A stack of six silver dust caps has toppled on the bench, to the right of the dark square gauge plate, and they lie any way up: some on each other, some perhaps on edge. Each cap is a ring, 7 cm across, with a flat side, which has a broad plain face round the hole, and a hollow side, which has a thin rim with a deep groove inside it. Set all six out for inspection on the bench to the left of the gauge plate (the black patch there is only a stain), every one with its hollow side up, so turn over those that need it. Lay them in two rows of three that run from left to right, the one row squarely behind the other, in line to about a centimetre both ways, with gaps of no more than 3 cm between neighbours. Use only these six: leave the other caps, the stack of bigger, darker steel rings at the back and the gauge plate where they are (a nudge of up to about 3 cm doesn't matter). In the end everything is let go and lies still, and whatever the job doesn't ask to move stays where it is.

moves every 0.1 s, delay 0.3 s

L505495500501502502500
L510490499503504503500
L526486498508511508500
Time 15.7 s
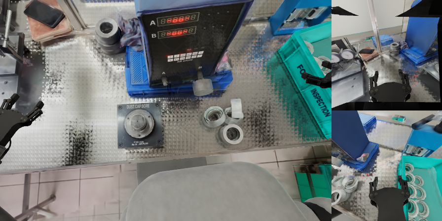C574 R615641324463559572588498547072e626643210 L400643302527527592596502471072e427656182

L538484497511516511500e497491489
L550488495513520514460e495489487
L557492494514523517460
L561495494515524517468
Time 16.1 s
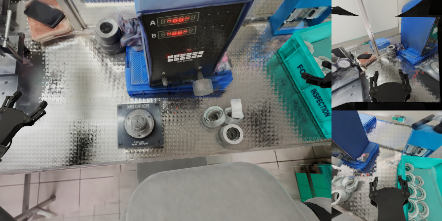C574 R615641324463559572588498547072e626643210 L408638301535522591592512462072e427655181

L560496495516524517487e485488498
L560497495516524517500e478483500
L560501493515524517500
L560502494515524517500
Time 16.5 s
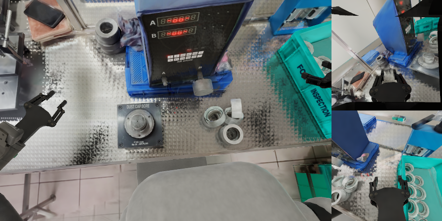C574 R615641324463559572588498547072e626643210 L433634300561515578565547440030e424652180

L560501494516525517500e468482520
L561501494516525517500e463476525
L561505492515525517500
L560505493516525517500
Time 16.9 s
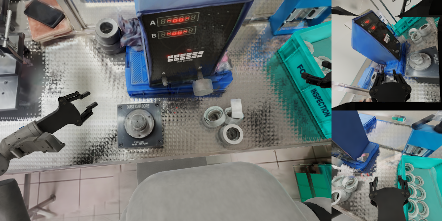C574 R615641324463559572588498547072e626643210 L454634299578518560533570437030e416648183

L560505493517525517500
L560506493517525517500e478481560
L560507493517525517500e490491568
L559509493517525518500
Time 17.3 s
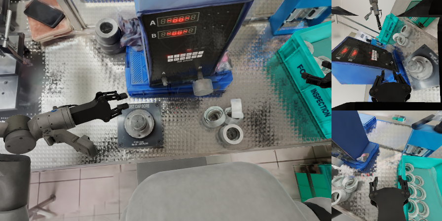C574 R615641324463559572588498547072e626643210 L481637297589531533488587453030e403640201

L560508494517525517500
L562508494517525516500
L562510494517525516500e538501578
L562515494517526516500e542491574
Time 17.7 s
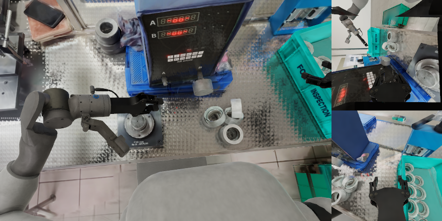C574 R615641324463559572588498547072e626643210 L501642296587547514456587478030e401639224

L560522494517525517500
L554527494514521514500
L547529494512518512500e542487539
L529525496506511507500e521486523
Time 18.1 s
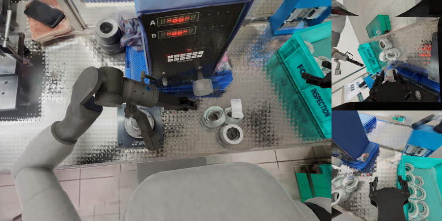C574 R615641324463559572588498547072e626643210 L525649295575567498435574516030e416641253

L514519498503505504500
L503511501
L502503498e499497502
Le498496501
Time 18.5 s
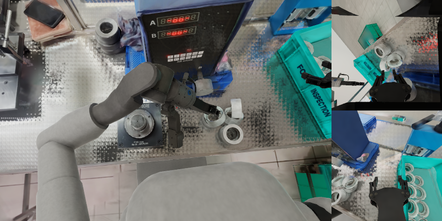C574 R615641324463559572588498547072e626643210 L541660294563577494430560539030e429638268

hold
hold
hold
L504505500
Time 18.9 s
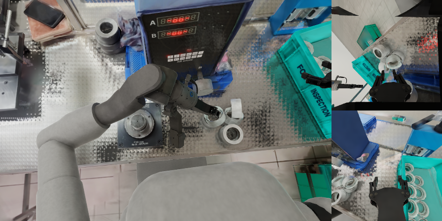C574 R615641324463559572588498547072e626643210 L541661293563578493430560540030e430637268

L509511500
L518521497498501500500e509498506
L524528496e513498507
L520526498
L516519497
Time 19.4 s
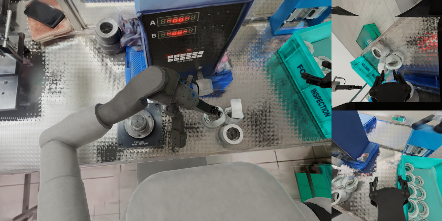C574 R615641324463559572588498547072e626643210 L545665293563577493431560540030e432638269

L511513497
L508510497e504497504
L505505497498500500471e501495504
L501502500499500501471
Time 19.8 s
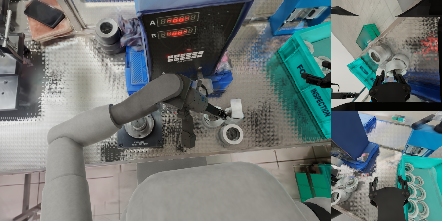C574 R615641324463559572588498547072e626643210 L551672294562578493430560540030e436639270

L500500500500500500483
L500500500500500500490
L500500500500500500490
L500500500500500500490
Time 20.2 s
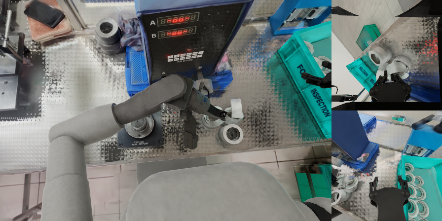C574 R615641324463559572588498547072e626643210 L553674293563578492430560539011e436638271

L500494500
L500488500
L495470501
L491456502501499501490
L473449506503496503490e475456512
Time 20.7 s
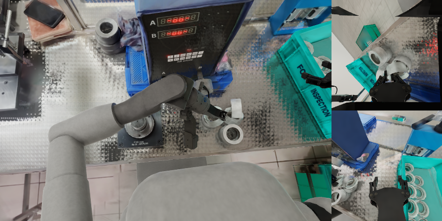C574 R615641324463559572588498547072e626643210 L552673293562578492430560539011e435636272

L459449507504494504490e463449506
L443459511506492507490
L438467509506492507490
L434475509505491507490
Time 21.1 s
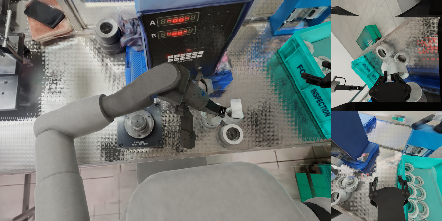C574 R615641324463559572588498547072e626643210 L545658293560580493427558536011e430627274

L433480509505490507490e452466468
L432486509505490507490e454467461
L430490509505490508490
L430495508504490508490
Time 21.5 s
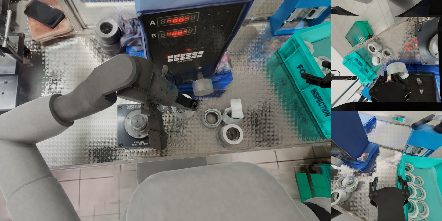C574 R615641324463559572588498547072e626643210 L516646295550586505416547528011e410612264

L430496508504490508490
L430500508504490508490
L431502508505490508490
L430506508504490508490
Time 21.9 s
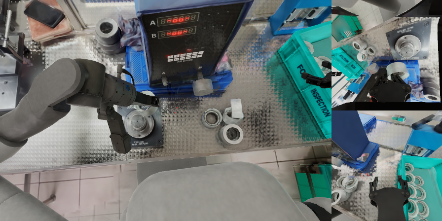C574 R615641324463559572588498547072e626643210 L487644297538591516408535517011e396604246

L430507507504490508490
L430511507503489508490
L431514506503490508490
L431518506503490507490
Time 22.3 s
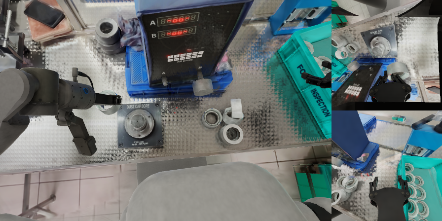C574 R615641324463559572588498547072e626643210 L459646299524594525403523507011e389601226

L432520505503490507490
L433525504502490507490
L436528504502490507490
L440536503502491506490
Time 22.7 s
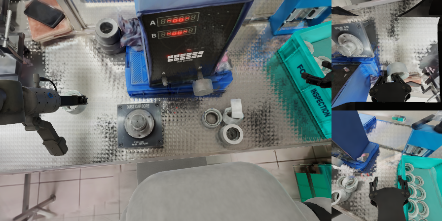C574 R615641324463559572588498547072e626643210 L431652302509594533401512494011e388599210

L444541502502491506490
L458546500500493504490
L472546499500496503490
L488536498
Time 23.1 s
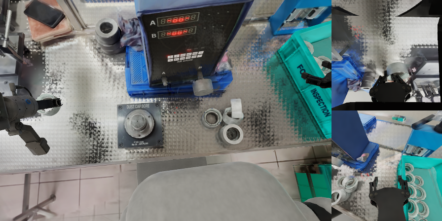C574 R615641324463559572588498547072e626643210 L409663303497593537401504483012e389598202

L497524498
L501511500
L500503500
hold
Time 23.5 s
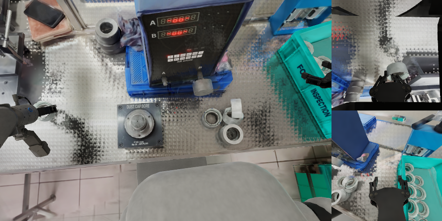C574 R615641324463559572588498547072e626643210 L399680303492593537402500478012e389598201

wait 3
L500504502499500500490
L500509502
L500514501498500500490
L500516499
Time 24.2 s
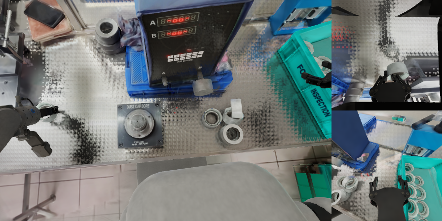C574 R615641324463559572588498547072e626643210 L399681303492593536402500478012e389598202

L500513500
L500510499
L500505500500500500514
L500502499499500500513
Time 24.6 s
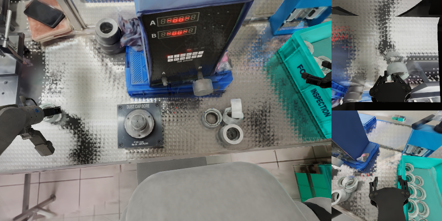C574 R615641324463559572588498547072e626643210 L399686303492593535402500478012e389599205

L500501500500500500511
hold
hold
L501501498
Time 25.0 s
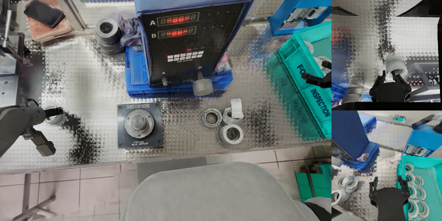C574 R615641324463559572588498547072e626643210 L399687303492593535402499478022e388599205

L500501498
L500494498
L501488498
L510472504501503500506
L518462507501507500506
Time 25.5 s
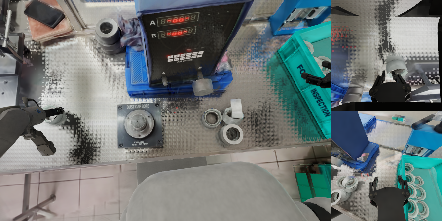C574 R615641324463559572588498547072e626643210 L399687303492594534402499478023e388599205

L538459511503514500500
L552461512504519500500
L565469510504521500500
L567475508504520500500
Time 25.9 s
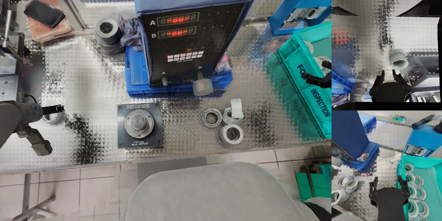C574 R615641324463559572588498547072e626643210 L406675304495593535401499488029e388599205

L571482504502520499500
L571484503502519499500
L572488502502518500500
L572490500502517500500e508519547
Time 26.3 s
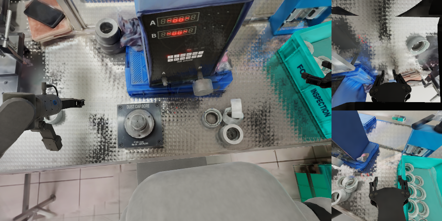C574 R615641324463559572588498547072e626643210 L433665308506592538401500516029e388601214

L572492498502516499500e513520551
L573496496501515498500
L573498494500513499500
L573498494500512500500
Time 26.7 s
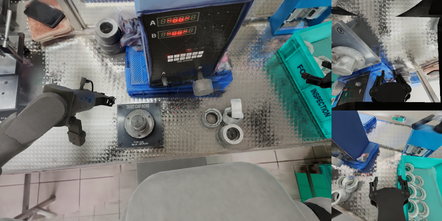C574 R615641324463559572588498547072e626643210 L461661309515591538408499538029e391606232

L572500492500510500500
L570502492500509500500
L570504489499507501500e548492553
L569506488499506501500e554488549
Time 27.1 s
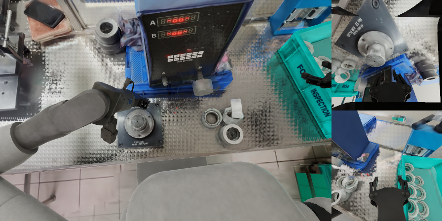C574 R615641324463559572588498547072e626643210 L489661307521591535415500552029e402610254

L567509486500504502500
L566512483499502501500
L557517480499501501500
L546520481499499502500e551491519
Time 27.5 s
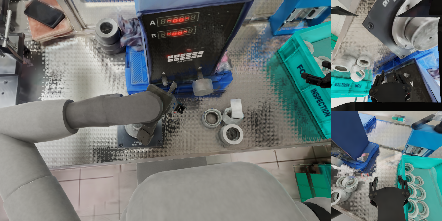C574 R615641324463559572588498547072e626643210 L514663304523592532419500558029e419609272

L527519487e533489511
L513515493
L503508499
L501503499e501495501
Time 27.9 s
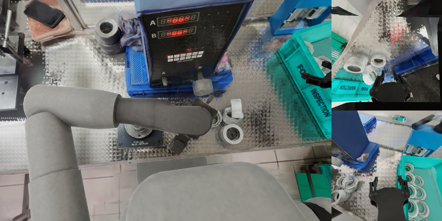C574 R615641324463559572588498547072e626643210 L536671296522593530419500558029e439608283

Le500494501
hold
hold
hold
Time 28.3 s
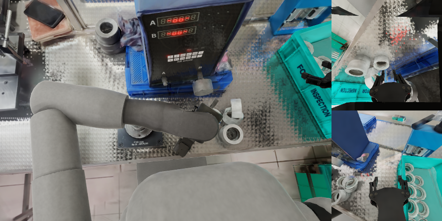C574 R615641324463559572588498547072e626643210 L537673296521593530419500558029e442606284

L503506502
L504512504
L505524507e507495502
Re507488491 L507532509e511495502
Re508485489 L505529511
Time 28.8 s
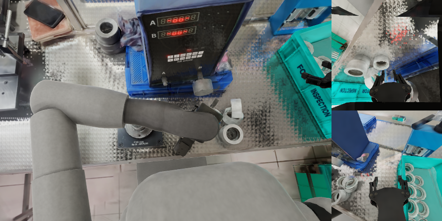C574 R615641324463559572588498547072e626643209 L538674297522593531419500558029e443606284

R502503498 L504523508
L503516504e506497501
L501511503e504493501
Re505490494 L500504504500500500472
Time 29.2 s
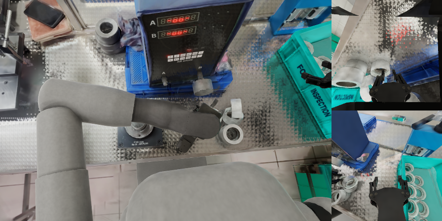C574 R615642324463559572588498547072e628640207 L541686300522593531419500558029e447606285

Re505490494 L500502502500500499472
L499500502501500500483
L499500501501500500491
L499500501500500500491
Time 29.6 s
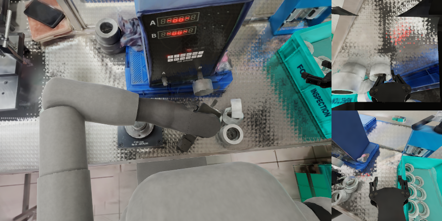C574 R615641324463558572588498547072e628639207 L541688301522593530419501558014e448605285

L499500501500500500491
R498501499502498499500 L499494501
R495502497504495497500 L500488501
R488505492508489494500 L501470502501501499491
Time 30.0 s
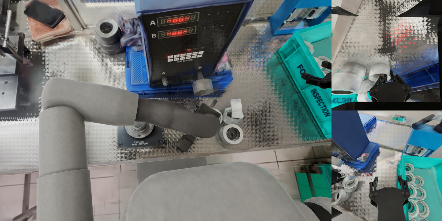C574 R615641324463559572588498547072e628638206 L541688301522593530419501558010e448605285

R482507489511484492500 L500456502502503499491e493467499
R478512485513479490500e493494477 L492442505504507497491e477457494
R474514484516476488500e495490478 L484434506506510495491
R475517482516476488460 L470436508506512494491
